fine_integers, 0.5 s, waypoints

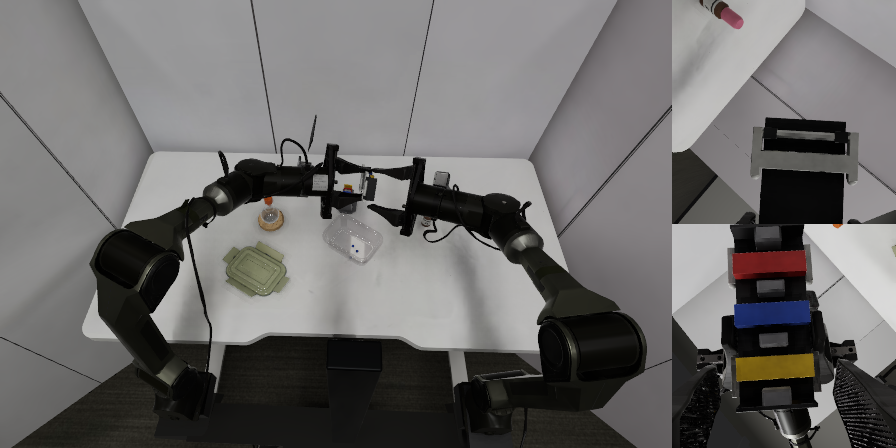R 317 -69 321, 38 90 -20, -61 9 -78, 61. L 347 -43 302, 21 -95 -24, 60 -7 80, 44. Camera -162 -14 910, 56 3 -83, 5 -100 0
31677,-6926,32109,-15374,8875,1736,6128,34711,-4296,30230,16734,7242,-2733,4363

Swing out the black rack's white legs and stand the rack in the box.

32111,-6638,32022,-15425,8811,1577,3054,34711,-4296,30230,16734,7320,-2738,3024
